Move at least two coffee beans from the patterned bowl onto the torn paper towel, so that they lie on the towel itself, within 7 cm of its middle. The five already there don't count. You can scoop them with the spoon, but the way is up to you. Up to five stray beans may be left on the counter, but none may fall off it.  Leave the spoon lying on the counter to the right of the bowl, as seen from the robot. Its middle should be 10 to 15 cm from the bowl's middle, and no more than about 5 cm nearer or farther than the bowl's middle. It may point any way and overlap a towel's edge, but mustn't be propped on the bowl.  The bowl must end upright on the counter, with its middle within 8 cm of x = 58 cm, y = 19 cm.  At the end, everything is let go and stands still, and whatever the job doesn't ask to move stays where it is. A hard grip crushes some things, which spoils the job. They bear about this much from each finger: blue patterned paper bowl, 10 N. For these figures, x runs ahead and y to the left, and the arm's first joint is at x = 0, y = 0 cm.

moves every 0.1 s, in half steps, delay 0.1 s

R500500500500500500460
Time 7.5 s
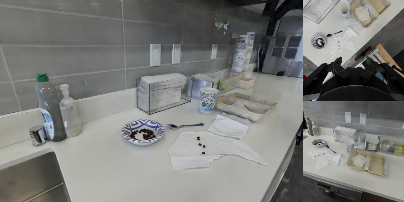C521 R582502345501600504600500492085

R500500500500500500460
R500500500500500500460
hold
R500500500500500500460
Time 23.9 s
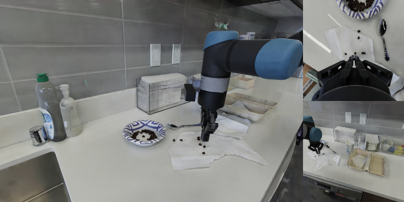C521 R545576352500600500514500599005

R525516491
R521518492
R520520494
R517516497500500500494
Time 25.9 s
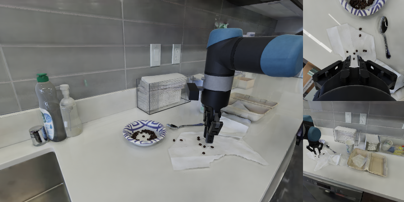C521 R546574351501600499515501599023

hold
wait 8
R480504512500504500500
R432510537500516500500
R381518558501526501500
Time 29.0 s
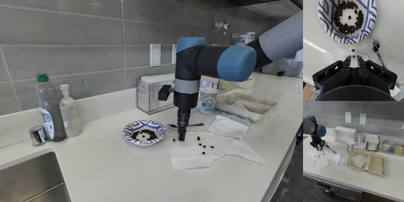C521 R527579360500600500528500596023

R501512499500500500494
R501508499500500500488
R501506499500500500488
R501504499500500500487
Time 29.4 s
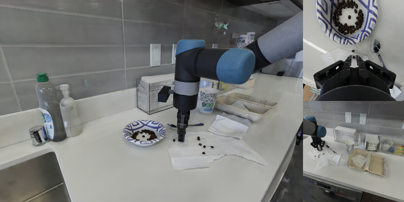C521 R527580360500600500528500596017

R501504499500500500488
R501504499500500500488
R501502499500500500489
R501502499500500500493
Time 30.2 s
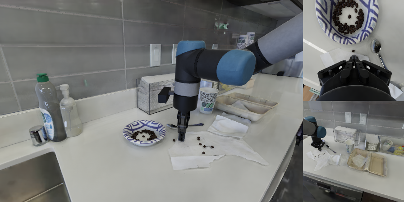C521 R527581360500600500528500596001

R508466497
R531448485
R553434476
R549442480
R539458485
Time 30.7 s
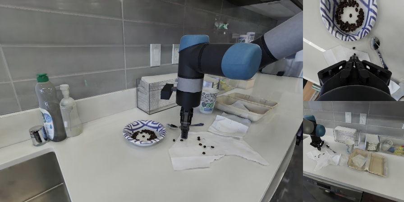C521 R530576358500600500528500596001

R525472491
R513484495
R507488498
R504492501
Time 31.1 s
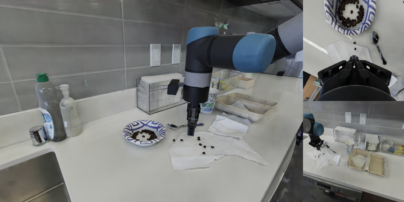C521 R533573357500600500528500596001

R501494501
R500496503
hold
hold
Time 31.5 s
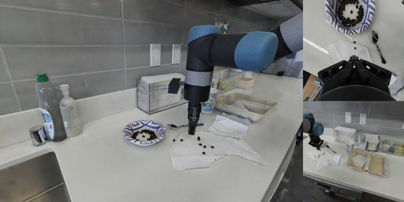C521 R534572357500600500528500596001

hold
R492504506500500500516
R485508507500500500516
R480512509500500500516
R478516509500500500516
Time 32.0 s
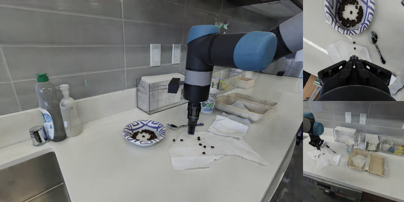C521 R533572357500600500528500596006

R478516509500500500506
R479518508
R482518507
R483518506
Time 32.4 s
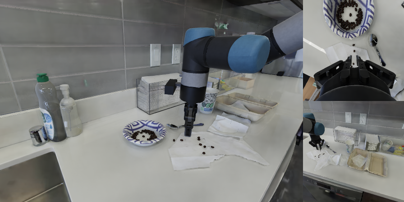C521 R531573358500600500528500596017

R485518505
R486516503
R486516503
R489516503
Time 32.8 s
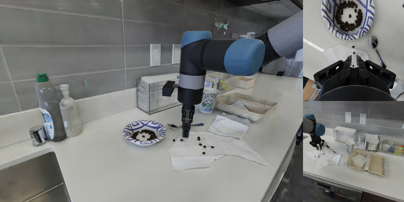C521 R530575359500600500528500596018

R489514503
R489514503
R490512502
R492512500
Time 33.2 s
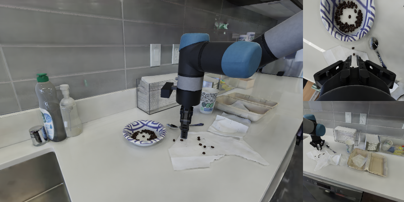C521 R529576360500600500528500596018

R494512500
R494512500
R496512499
R496512499
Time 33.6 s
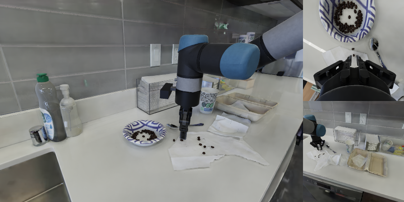C521 R528577360500600500528500596018

R496512499
R497514497
R497514497
R497516497
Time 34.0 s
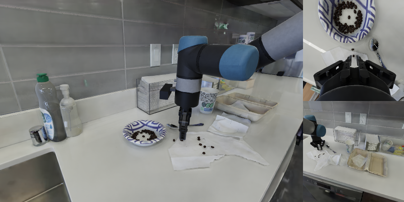C521 R528578360500600500528500596018

R497516497
R498514496
R498512496
R498510496
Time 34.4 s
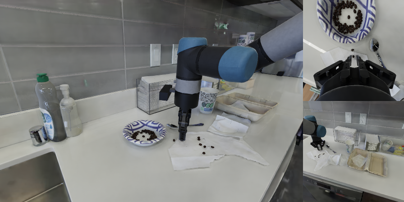C521 R528579360500600500528500596018

R498510496
R498508496
R500508494
R498506496
R500504497
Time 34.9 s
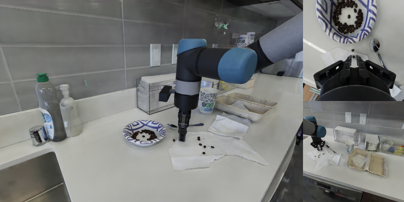C521 R527580360500600500528500596018

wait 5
R500500500
R500502500
hold
R500502500
R500504500
R500504500
R500504500
R500504500
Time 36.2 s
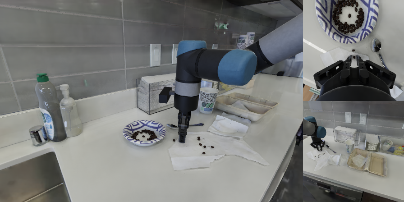C521 R527581360500600500528500596018

R500504500
hold
R500504500
hold
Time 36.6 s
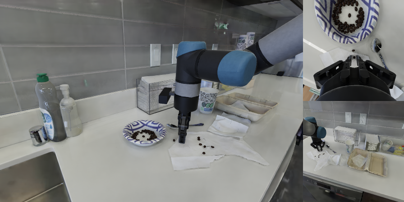C521 R527581360500600500528500596018

hold
R500502500
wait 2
R500498500
R501496499
R501494499
R501492499
R500490500
R499488501
R499488501
R499488501
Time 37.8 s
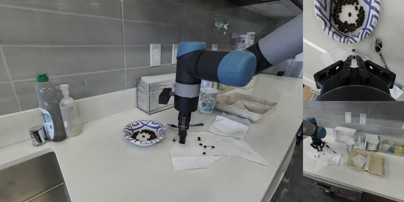C521 R528581359500600500528500596018

R497492503
R497498503
R499500504
hold
hold
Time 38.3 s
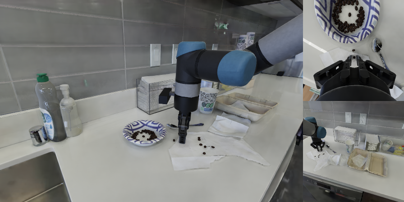C521 R528581359500600500528500596018

hold
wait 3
R500498500
R500498500500500500491
R500498500500500500491
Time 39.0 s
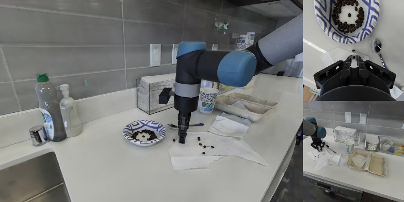C521 R527581360500600500528500596018

R500498500500500500486
R500498500500500500486
R500498500500500500489
R500498500500500500491
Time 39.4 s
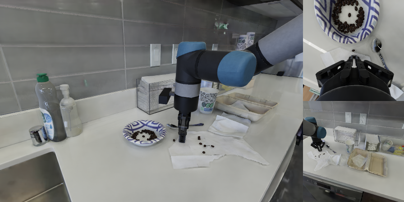C521 R527581360500600500528500596008

R500498500500500500493
R500498500500500500493
R500486500500500500493
R503476500
R514462494
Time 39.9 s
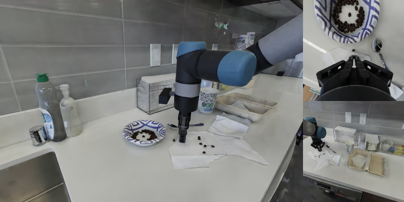C521 R528581359500600500528500596007

R528452488
R527460489
R521470490
R514484494
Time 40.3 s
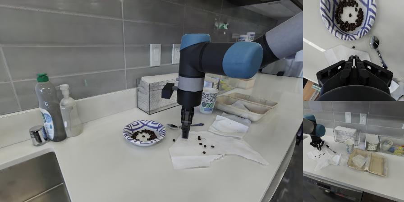C521 R530576359500600500528500596007

R507492496
R503498497
hold
hold
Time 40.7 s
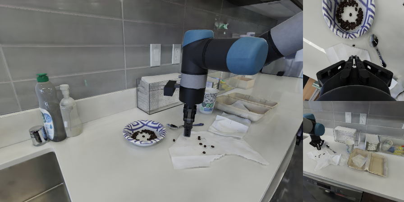C521 R531574358500600500528500596007

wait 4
R511500500500494500493
R524502498500490500493
R535502498500484500493
R537502499500484500493
R541502498501482501493
R544502498501480501493
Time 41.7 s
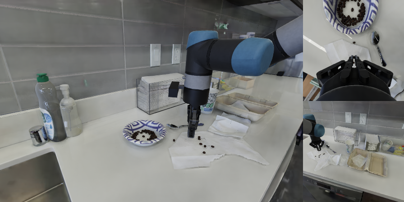C521 R534575358500600499524500597007

R545502496501480501493
R547502497500478500493
R547502497500478500493
R547506497500480500493
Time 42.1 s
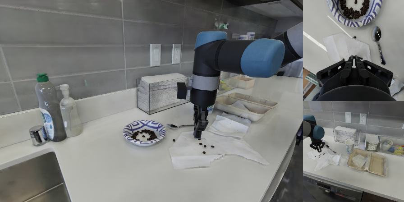C521 R540575357500600500515500599007

R547510497500480500493
R547514497500482500493
R541514498500484500493
R535520498500488500493
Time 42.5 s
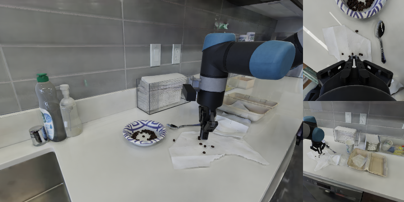C521 R545576356500600500507500600007

R530524498500494500493
R521522501
R514518500501498501514
R509514503501500501506
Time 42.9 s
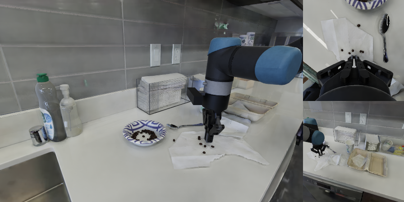C521 R549579356500600499503501600007

R504510501500500500511
R501506501500500500511
R500486503500500500505
R497470503
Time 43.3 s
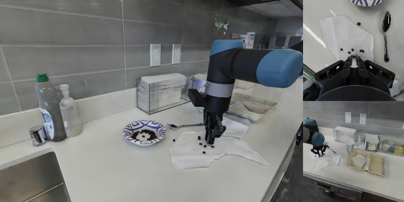C521 R550580356500600500503500600015

R486448506500500500507
R475430512500500500505
R476440510500500500505
R480454509500500500505
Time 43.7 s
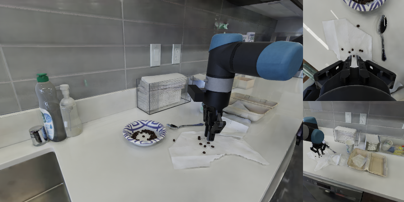C521 R549575357500600500503500600020

R486472506
R492484503
R494490503
R496494502
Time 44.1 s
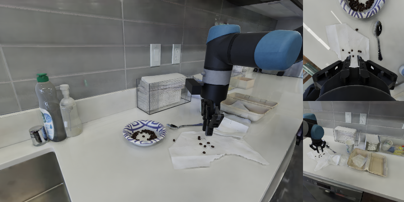C521 R547571357500600499503501600023

R497494503
R499496501
hold
hold
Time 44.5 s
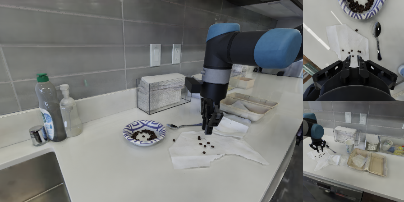C521 R547571357500600500503500600023

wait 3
R487500531500490500500
R456500604500470500500
R429506676500450500500
R425512694500444500500
R440514658500456500500
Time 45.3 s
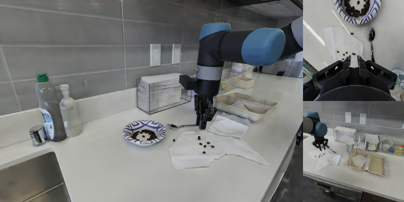C521 R542570367500600500493500600023

R461514607500470500500
R482512560500484500500
R492510528499492499500
R498508514
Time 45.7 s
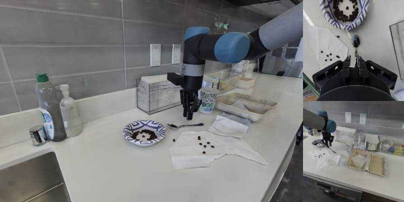C521 R536571382500600500478500597023

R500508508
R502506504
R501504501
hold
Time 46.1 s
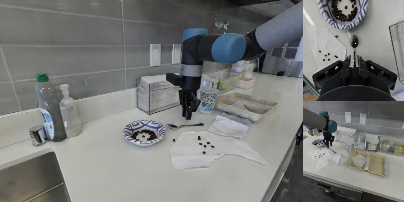C521 R536572384500600500476500597023

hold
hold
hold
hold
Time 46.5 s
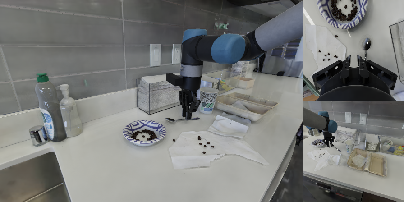C521 R536572384500600500476501597023

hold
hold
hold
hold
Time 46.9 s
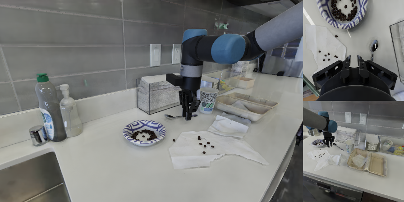C521 R536572384500600499477501597023

R497506544
R496524626501502501500
R498534670
R499534651
R503526610
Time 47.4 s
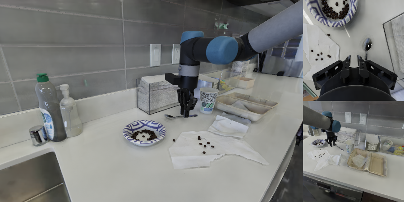C521 R536573394500600500477500597023

R502518565
R501512534
R500508517
R500506508
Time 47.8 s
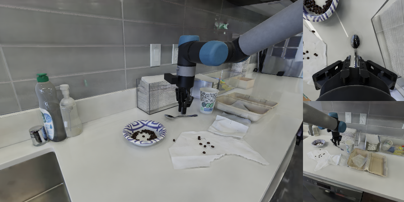C521 R536576404500600500478500597023

R499504504
hold
hold
hold
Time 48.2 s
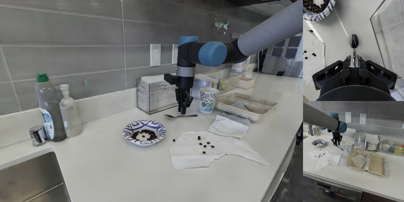C521 R536576405500600500478500597023

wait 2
R499504499
R499508499
R499512501
R497514500
R497516500500498500500
R499516499
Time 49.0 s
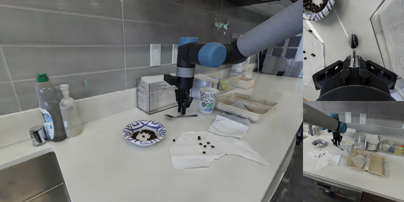C521 R536577406500600500478500597023

R499514499
R499514499
R499512499
R499512499
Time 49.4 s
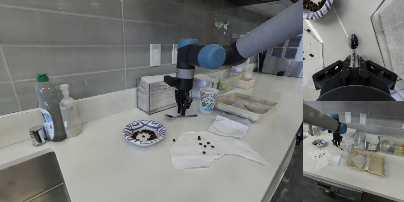C521 R536578406500600500477500597023

R499512499
R499512499
R500512497
R498512496
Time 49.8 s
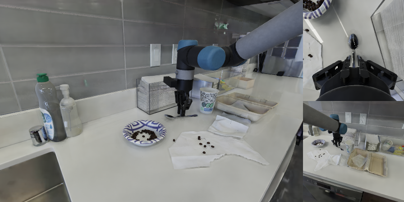C521 R535579406500600500477500597023

R498512496
R498512496
R500512497
R499512499
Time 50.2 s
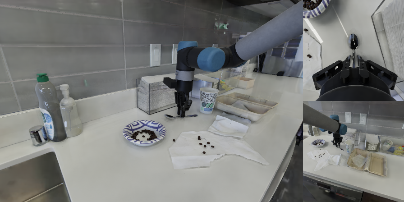C521 R535580406500600500477500597023

R499510499499498499495
R500508497499498499495
R500506497499498499495
R499502499
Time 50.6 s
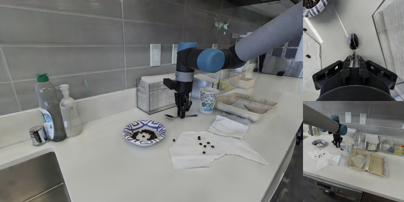C521 R536582406500600500477500597021

R499502499
hold
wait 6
R500498500501500501493
R500498500501500501493
